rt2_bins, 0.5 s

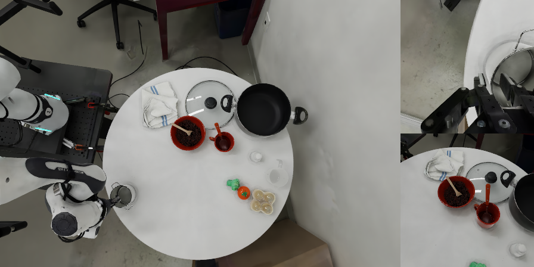R 357 -330 57, 0 1 -100, 71 70 0, 25. Camera 710 -95 1026, -3 14 -99, 98 17 -1

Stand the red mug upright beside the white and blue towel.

0 126 139 175 128 128 127 140
